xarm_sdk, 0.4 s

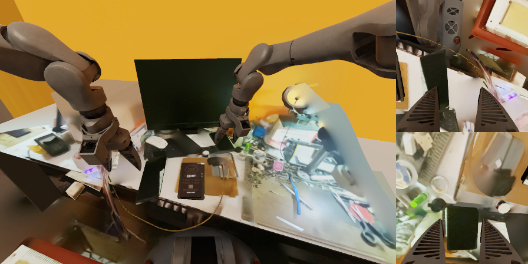R 494 -112 53, 29 8 -95, -26 96 0, 87. L 279 277 97, 19 1 -98, -5 100 0, 92. Base. Camera -120 23 508, 84 0 -55, 0 -100 0
right.set_servo_cartesian([494.3, -111.9, 53.4, 179.9, 17.6, -164.8])
right.set_gripper_position(616)
left.set_servo_cartesian([278.7, 276.8, 97.4, 179.9, 10.8, -177.1])
left.set_gripper_position(650)
base.move(0.0, 0.0, 0.0)

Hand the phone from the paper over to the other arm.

right.set_servo_cartesian([496.4, -110.7, 42.3, 179.9, 17.4, -164.7])
right.set_gripper_position(630)
left.set_servo_cartesian([279.1, 277.2, 97.6, 179.9, 10.9, -177.1])
left.set_gripper_position(658)
base.move(-0.2, 0.0, 0.0)
